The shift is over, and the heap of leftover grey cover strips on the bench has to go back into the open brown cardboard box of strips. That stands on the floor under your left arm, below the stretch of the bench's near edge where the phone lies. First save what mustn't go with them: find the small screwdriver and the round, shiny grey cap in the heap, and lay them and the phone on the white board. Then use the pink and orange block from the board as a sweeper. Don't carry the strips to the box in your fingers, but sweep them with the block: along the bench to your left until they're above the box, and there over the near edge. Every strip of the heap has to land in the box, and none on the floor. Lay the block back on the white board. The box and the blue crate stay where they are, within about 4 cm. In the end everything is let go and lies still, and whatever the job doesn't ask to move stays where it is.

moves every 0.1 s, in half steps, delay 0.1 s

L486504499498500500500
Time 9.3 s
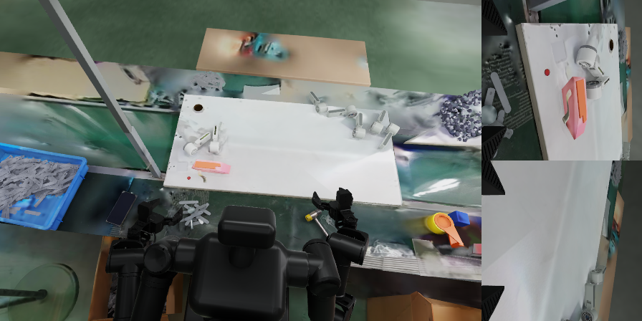C562 R601782366490556582599495516108e581773241 L429790351532558575593496464108e421745219

L474506500494500503500
L438516500489498507500e439478516
L412522500485498507500e422470523
L379534495477496512500
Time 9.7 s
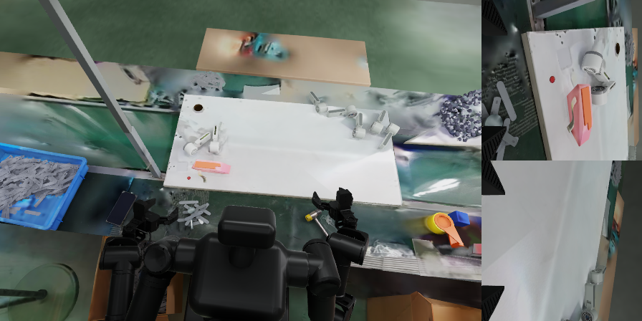C562 R601782366490556582599495516108e581773241 L422792351530563572593495464108e414743222

L367534498475496512500
L361530501475496512500
L361532501475496512500
L363532501475496512500
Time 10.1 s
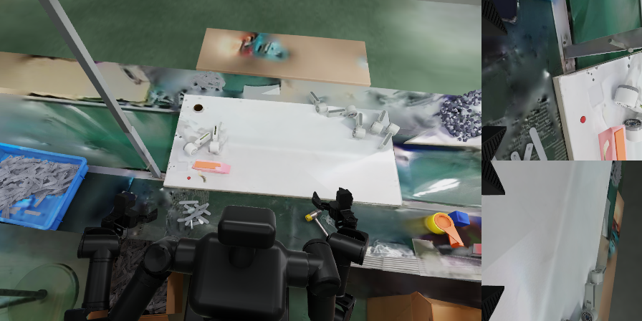C562 R601782366490556582599495516108e581773241 L396799350524577560594497467108e398739231

L363534497475496512500
L375532498477496512500
L391528496481496510500
L425520497486496505500
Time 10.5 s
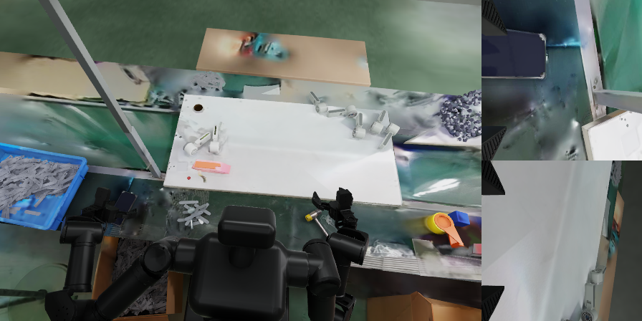C562 R601782366490556582599495516108e581773241 L373805350516586548595499469108e387733242

L451512497490498503500
L480506498
L492502499
hold
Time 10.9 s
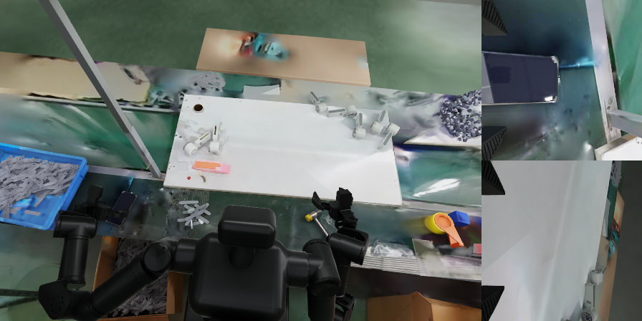C562 R601782366490556582599495516108e581773241 L362808350513590541595500470108e382731248

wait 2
L498512504
L499524508
L501540516
L504548522
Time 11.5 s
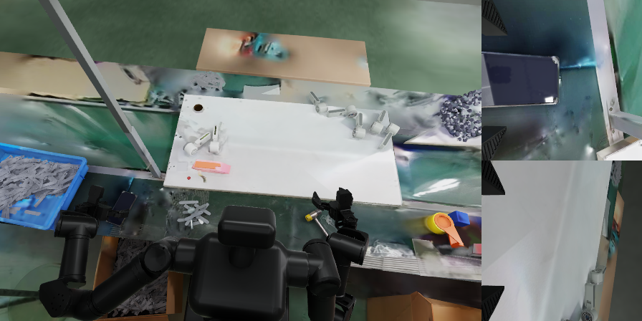C562 R601782366490556582599495516108e581773241 L362811351513590541595500470108e382731249

L506540518
L505528512
L505514506500498500460
L502504502500498500460
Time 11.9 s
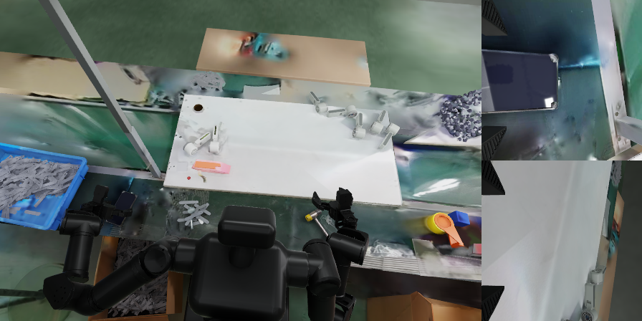C562 R601782366490556582599495516108e581773241 L362818354513590541595500470106e381734253

L502500502500500500464
L502500500502500500479
L504502498500500500487
L504504498500500500487
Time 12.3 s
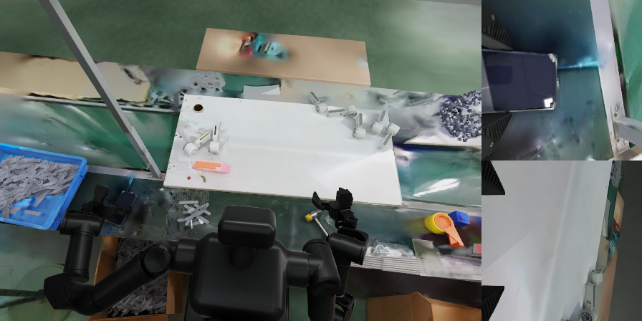C562 R601782366490556582599495516108e581773241 L362818354513590542595500470081e381734253

L504504498500500498487
L504492498
L502480498
L502454502
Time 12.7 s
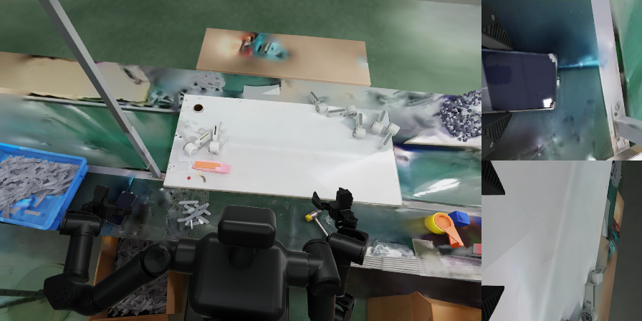C562 R601782366490556582599495516108e581773241 L362817354513590542595500470081e381734253

L502436504
L500444504
L500462502
L502482500
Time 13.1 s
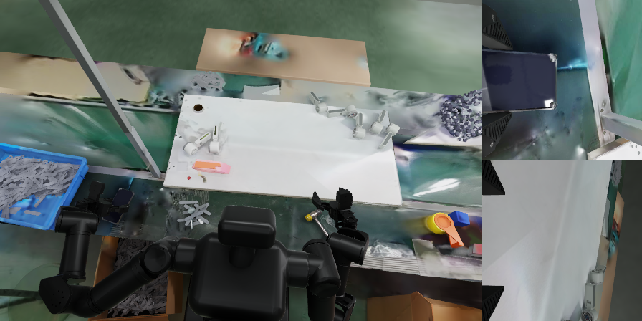C562 R601782366490556582599495516108e581773241 L362807354513590542595500470081e381731251

L502492502
hold
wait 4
L512496501
L526492502
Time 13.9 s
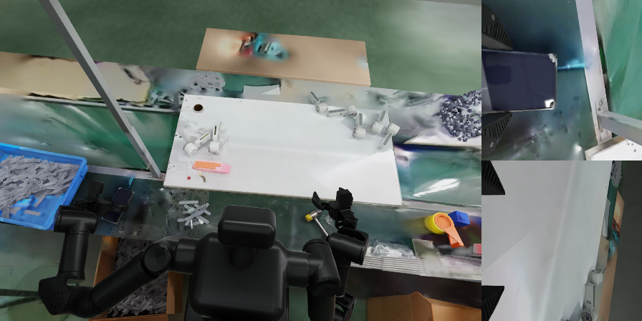C562 R601782366490556582599495516108e581773241 L363806354513590542595500470081e381731251

L557480503
L581472504
L609462508502504502490
L621456509
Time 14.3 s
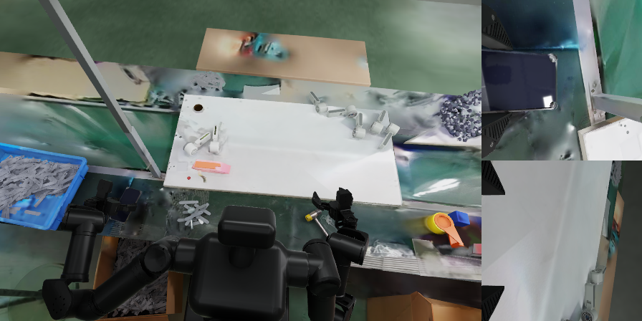C562 R601782366490556582599495516108e581773241 L376802354513590541596499471081e383733250

L630456514
L628458518502504502490
L629464524502506500490e493546571
L630466534506506499490e473498575
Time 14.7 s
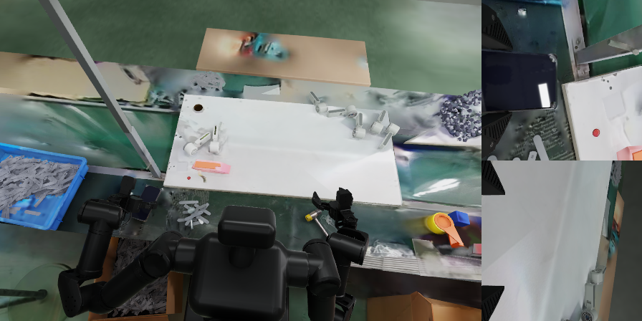C562 R601782366490556582599495516108e581773241 L402795355514591540595499469081e384742255

L628474536e455452575
L646478541e444422588
L657486542e442406612
L658500537492498501490e453398637
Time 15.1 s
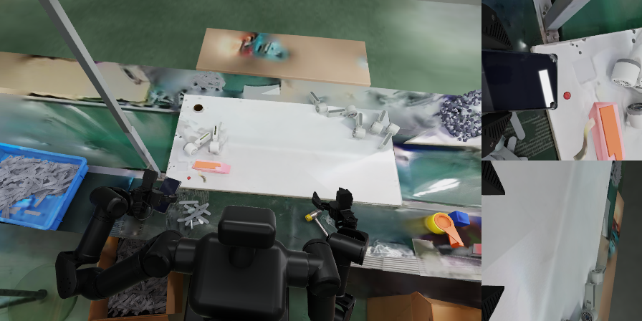C562 R601782366490556582599495516108e581773241 L420791361515589544594501466081e379739265

L643514531492502503490e472398651
L627514530496504502490
L624508533
L622508535
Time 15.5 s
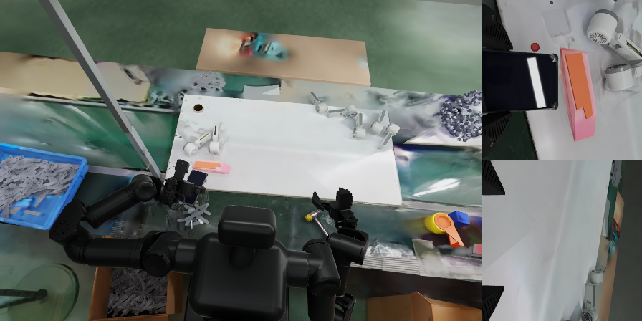C562 R601782366490556582599495516108e581773241 L454789372515589542595499468081e375715299

L618508533498504502490
L616508537
L621502545
L623502547500502502490
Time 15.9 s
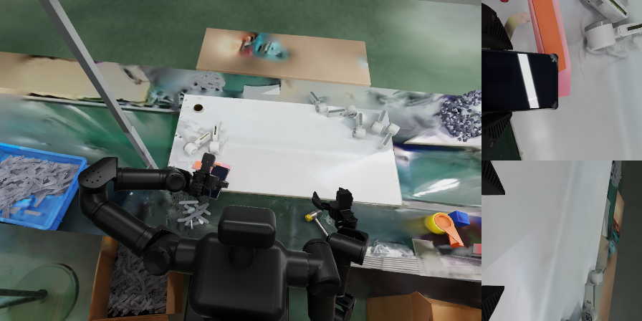C562 R601782366490556582599495516108e581773241 L480790379515590541594499466081e391697330

L623500547
L623498551
L625496551502502500490
L625496553
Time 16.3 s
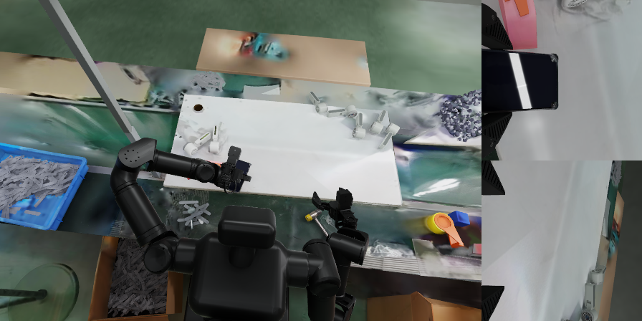C562 R601782366490556582599495516108e581773241 L505791387515591540594500465081e416694348

L623496553
L625496551
L613524548502500500490
L600552543
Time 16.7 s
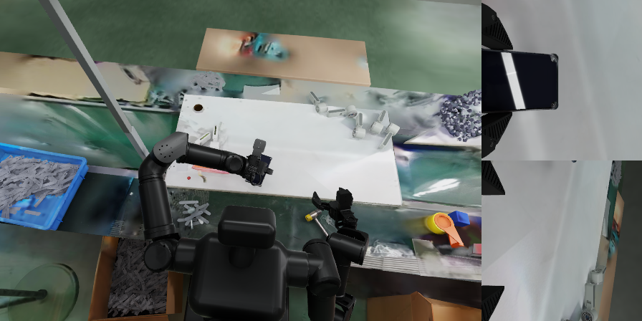C562 R601782366490556582599495516108e581773241 L528791395515591540593500464081e437695355

L553580525e559580509
L515590513e520586504
L496576504
L500552502
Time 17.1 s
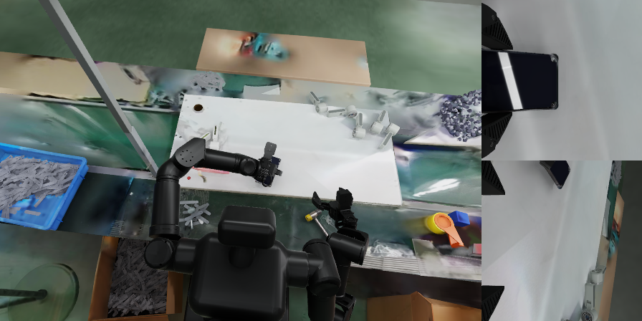C562 R601782366490556582599495516108e581773241 L541806400516590540593500464081e451709357

L501524506502500500522
L496514504502500500522e492528499
L499504506502500500518e490524499
L496506500498498500508
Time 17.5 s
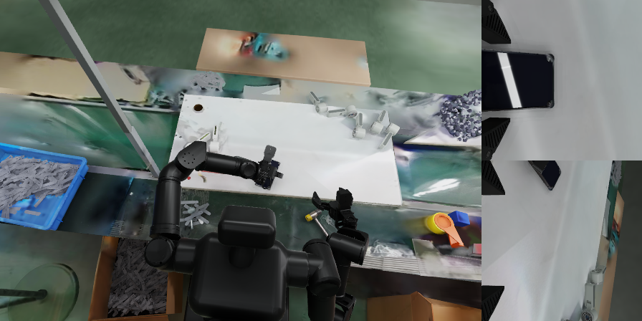C562 R601782366490556582599495516108e581773241 L541811400516590541593500463096e452714357

hold
L496502504
L496504504
L496502502
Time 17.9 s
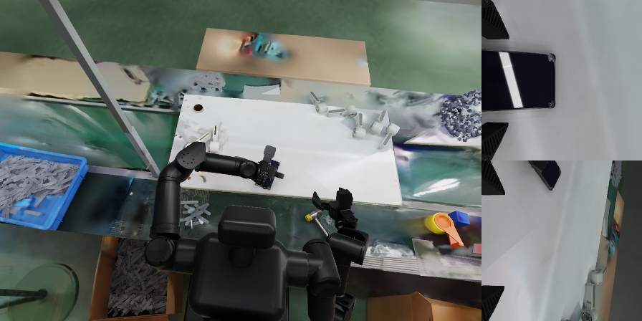C562 R601782366490556582599495516108e581773241 L541811400517590540593499463102e451716357

L496502502
L496502502
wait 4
L498488500
L498476500
L489444495
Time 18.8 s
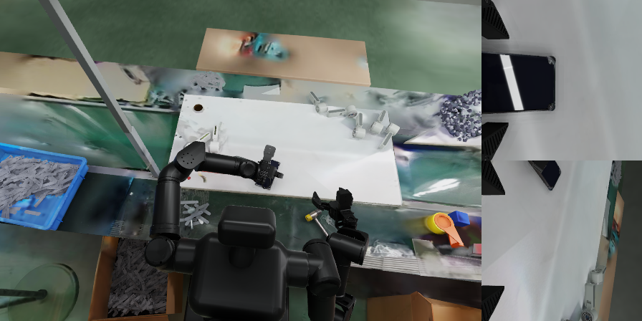C562 R601782366490556582599495516108e581773241 L540810400516590540593500464102e450715357

L479422488500498500500
L445424469496492500500e423480497
L417438448492486499500e399490491
L402462435488484499460
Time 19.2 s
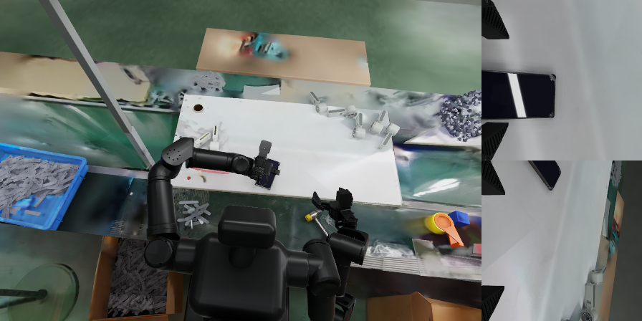C562 R601782366490556582599495516108e581773241 L531797397512591539595500469102e439710356

L399472429490486499460
L395488431490486499460
L393502430488486501465
L391512432488484501480
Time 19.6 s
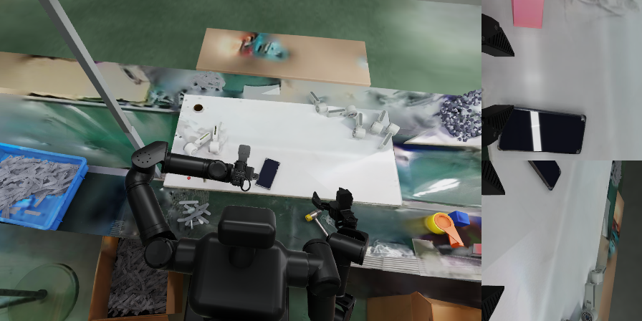C562 R601782366490556582599495516108e581773241 L509793384508594533598498481060e417709351

L391518432490484501489
L391522430490484501500
L391522428488484501500
L391522432488482501500e414502416
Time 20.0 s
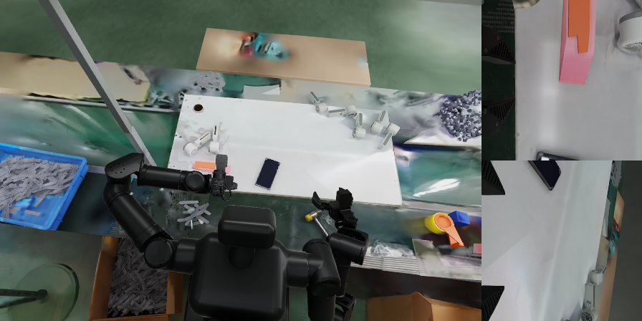C562 R601782366490556582599495516108e581773241 L488795372504596528600498492046e400711341

L389520432488482501500e417502403
L391518434490484501500
L391520434490484501500
L404518439490484501500
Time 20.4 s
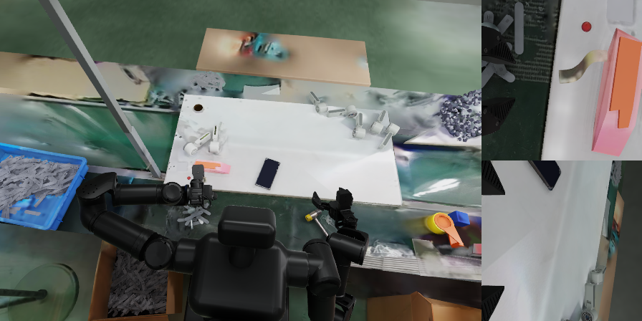C562 R601782366490556582599495516108e581773241 L462800357500598520600499506046e381713318

L417514448490486499500
L447510467494492499500
L466506483498494500500
L485502491
